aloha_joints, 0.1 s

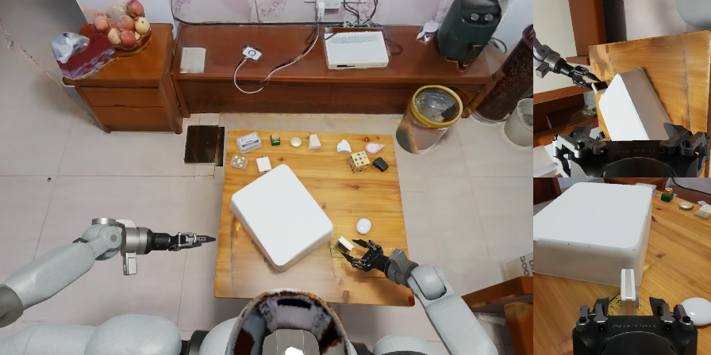R joints -89 33 18 103 26 -11 -31, 373 -238 64, 49 59 -64, 77 -64 0, 59. L joints 23 4 57 -109 65 -33 -30, 316 209 207, 19 -84 -51, 6 53 -85, 102. Camera 6 26 1298, 44 2 -90, 7 -100 1
[0.400, 0.066, 0.988, -1.908, 1.139, -0.579, -0.518, 1.00, -1.551, 0.579, 0.320, 1.791, 0.454, -0.187, -0.537, 0.58]

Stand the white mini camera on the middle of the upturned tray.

[0.400, 0.066, 0.988, -1.908, 1.139, -0.579, -0.518, 1.00, -1.494, 0.618, 0.272, 1.762, 0.421, -0.198, -0.536, 0.58]
